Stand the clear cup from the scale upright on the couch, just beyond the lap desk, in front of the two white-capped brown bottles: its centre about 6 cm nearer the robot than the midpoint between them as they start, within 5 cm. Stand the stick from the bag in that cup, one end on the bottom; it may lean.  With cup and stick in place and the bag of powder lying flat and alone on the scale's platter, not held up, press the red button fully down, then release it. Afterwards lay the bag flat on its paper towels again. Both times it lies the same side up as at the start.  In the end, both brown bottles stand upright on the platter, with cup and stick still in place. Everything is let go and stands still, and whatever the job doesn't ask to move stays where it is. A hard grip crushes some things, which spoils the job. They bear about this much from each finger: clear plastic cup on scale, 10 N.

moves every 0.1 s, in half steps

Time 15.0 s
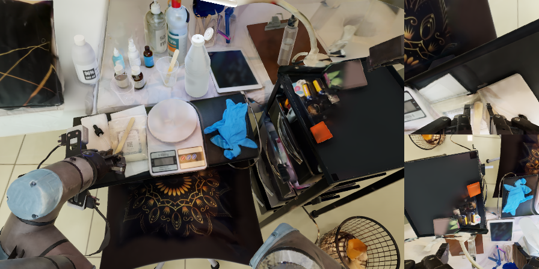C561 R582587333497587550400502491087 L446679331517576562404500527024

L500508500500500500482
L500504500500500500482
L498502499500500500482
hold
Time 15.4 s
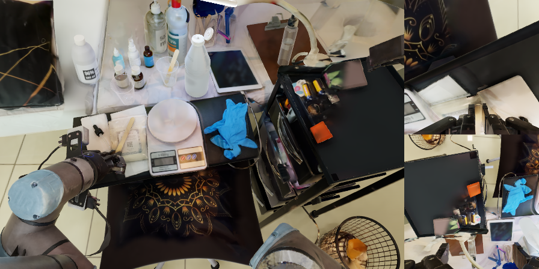C561 R582587333497587550400502491087 L446680331517576562404500527013

L498500499500498500494
L499500502500498500494
L499472502500498500494
L499442504
L499414510483500501490
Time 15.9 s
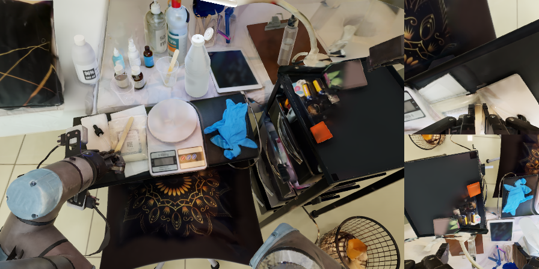C561 R582587333497587550400502491087 L445678331517577562403500526013

L498394516468500502490
L496386522454498502490
L492378527443498503490
L488380534439498502490
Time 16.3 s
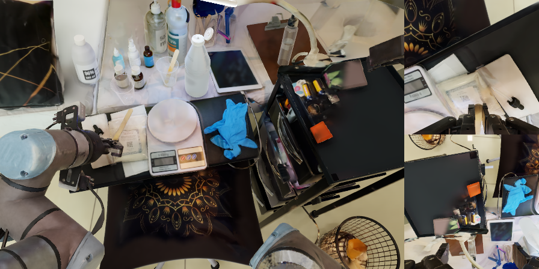C561 R582587333497587550400502491087 L445666334515586549403503525013

L487386540435498503490
L487396548435496503490
L487406554435496503490
L487416563433496502490
